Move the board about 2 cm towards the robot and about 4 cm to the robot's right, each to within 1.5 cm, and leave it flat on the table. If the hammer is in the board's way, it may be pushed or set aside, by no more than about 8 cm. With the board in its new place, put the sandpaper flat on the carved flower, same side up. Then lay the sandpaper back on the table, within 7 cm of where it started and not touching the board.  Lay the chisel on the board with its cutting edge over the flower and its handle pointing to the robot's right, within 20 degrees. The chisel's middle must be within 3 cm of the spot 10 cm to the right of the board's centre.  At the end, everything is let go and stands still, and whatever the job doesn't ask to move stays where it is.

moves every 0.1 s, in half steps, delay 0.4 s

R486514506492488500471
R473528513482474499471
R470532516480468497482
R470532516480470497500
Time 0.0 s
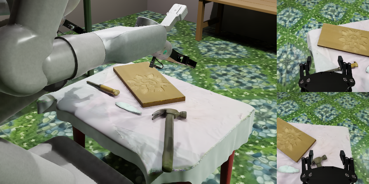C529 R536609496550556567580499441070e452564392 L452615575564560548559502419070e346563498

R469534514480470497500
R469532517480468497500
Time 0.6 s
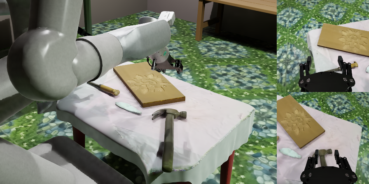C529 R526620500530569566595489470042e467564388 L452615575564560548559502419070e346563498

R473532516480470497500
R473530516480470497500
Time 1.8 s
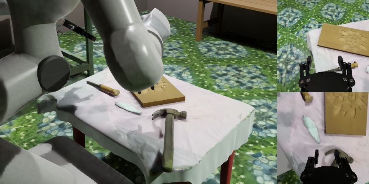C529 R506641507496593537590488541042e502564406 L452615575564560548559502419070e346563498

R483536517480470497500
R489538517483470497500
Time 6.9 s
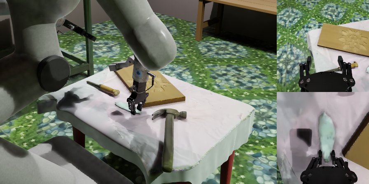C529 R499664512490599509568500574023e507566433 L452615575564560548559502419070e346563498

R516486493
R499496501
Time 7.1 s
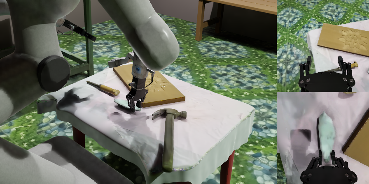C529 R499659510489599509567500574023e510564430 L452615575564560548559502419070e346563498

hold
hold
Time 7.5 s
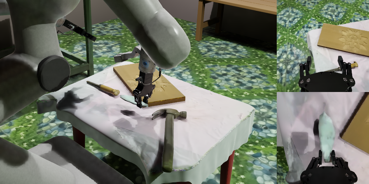C529 R504654506490599510568500574023e513562426 L452615575564560548559502419070e346563498

L547532535492504497500
L547532535490504499500
L551536537490504499500
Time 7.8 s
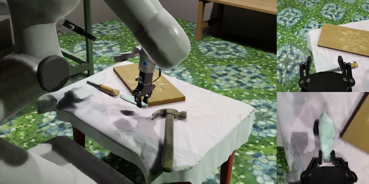C529 R504654506490599510568500574023e513562426 L453617576564561547559500419070e348565499

L550532535490504499500
L548534534489504497500
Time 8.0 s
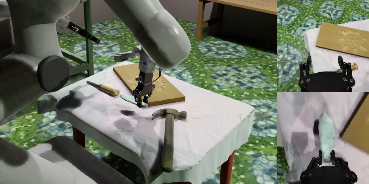C529 R504654506490599510568500574023e513562426 L458621579566562544557497418070e352568503

L551536537489504497500
L548532534490504499500
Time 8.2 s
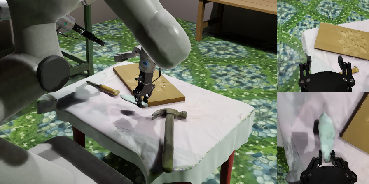C529 R504654506490599510568500574023e513562426 L463625583566563540556493418070e357571508

L551530534490504499500
L552536535489504497500
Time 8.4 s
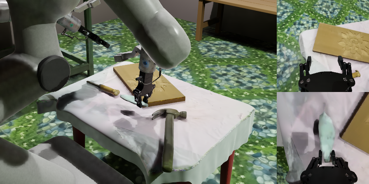C529 R504654506490599510568500574023e513562426 L467629586567565536555489417070e362573513

L550532535490504496500
L550532535490504499500
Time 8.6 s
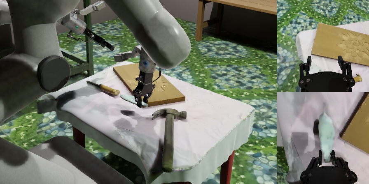C529 R504654506490599510568500574023e513562426 L472633589568566533553486417070e367574518

L551532534490504499500
L550526532492504497500
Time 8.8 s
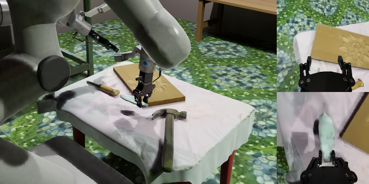C529 R504654506490599510568500574023e513562426 L476637592569567528552482417070e372575523

L530516521494502497500
L525512517496502499500
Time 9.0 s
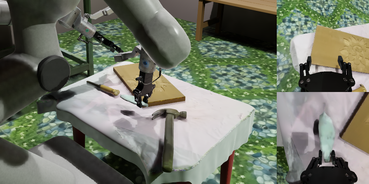C529 R504654506490599510568500574023e513562426 L481641595569568525551479416070e378575528

L525516514494502500500
L527514516494502500500
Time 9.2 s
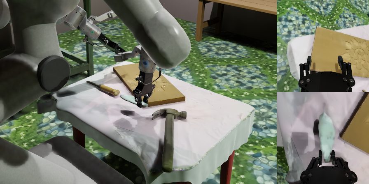C529 R504654506490599510568500574023e513562426 L485644599570568522549475416070e384574532

L521510513
L517508511499502499500
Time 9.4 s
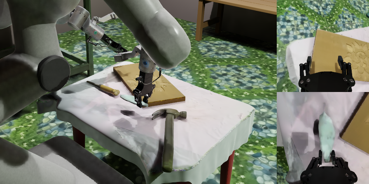C529 R504654506490599510568500574023e513562426 L487646600571568520549474417070e388573535

L514508506496502499500
L513506507
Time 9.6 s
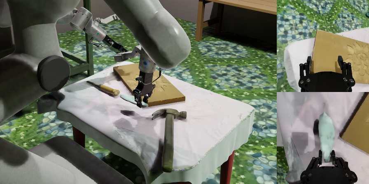C529 R504654506490599510568500574023e513562426 L490648602571568518548472417070e391572538

L513504507
L513506507
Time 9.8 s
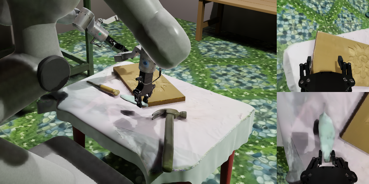C529 R504654506490599510568500574023e513562426 L491649603571568517548471417070e394571540

L511506506497502500500
L507502501
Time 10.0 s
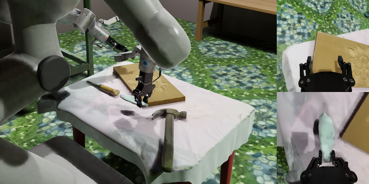C529 R504654506490599510568500574023e513562426 L492649604571568516548470417070e396570541

L504498501
hold
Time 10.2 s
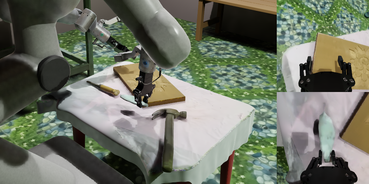C529 R504654506490599510568500574023e513562426 L493650604571568516548470417070e397570542

hold
hold
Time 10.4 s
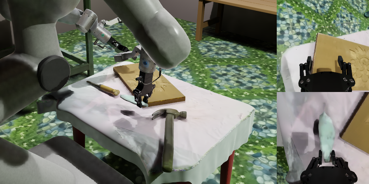C529 R504654506490599510568500574023e513562426 L494650605571569515547469417070e399569543

L503522497
L503542497
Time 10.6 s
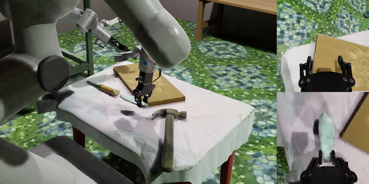C529 R504654506490599510568500574023e513562426 L494650605571569515547469417070e399569544

L507538484
L511524475
L511512463
L506508460
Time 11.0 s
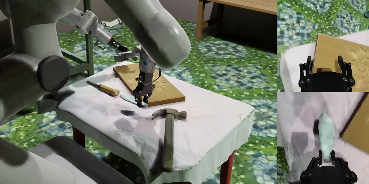C529 R504654506490599510568500574023e513562426 L494655604572568515547469417070e402568544

L506506458
L503506472
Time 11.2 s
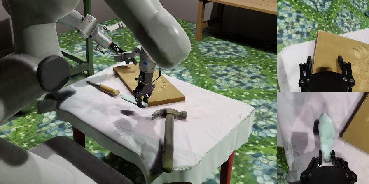C529 R504654506490599510568500574023e513562426 L495657602572568515547469417070e403568544

L501506476
L501504476
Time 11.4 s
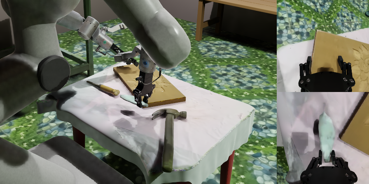C529 R504654506490599510568500574023e513562426 L496657599571568516547470417070e402569541

L503504475
L503504477
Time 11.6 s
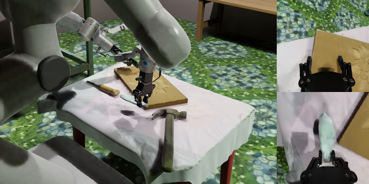C529 R504654506490599510568500574023e513562426 L497657597571568515547470417070e401570540

L503502480
L501502479
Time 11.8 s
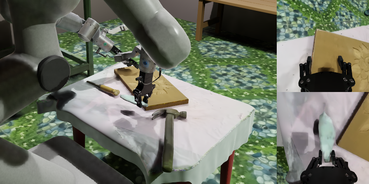C529 R504654506490599510568500574023e513562426 L497658595571568515547470417070e401571538

L503502480
L503502486
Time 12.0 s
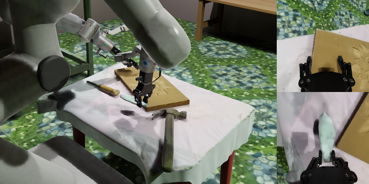C529 R504654506490599510568500574023e513562426 L497658594571568515547470417070e400571537

L501502490
L500502494
